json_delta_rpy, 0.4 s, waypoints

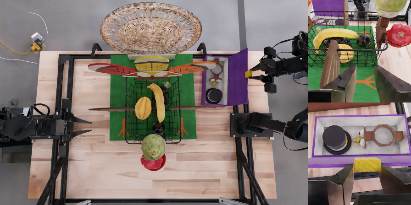R 218 -428 188, 5 52 -85, 100 -8 0, 26. L -3 221 307, 0 -88 -48, -100 0 0, 19. Camera -2 -3 920, 13 -1 -99, 0 -100 1

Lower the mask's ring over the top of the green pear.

{"right": {"position": {"x": 0.1, "y": -1.4, "z": -2.0}, "rotation": {"roll": -0.5, "pitch": 0.0, "yaw": 0.1}, "grip": 0.57}, "left": {"position": {"x": -0.1, "y": -0.1, "z": -0.2}}}
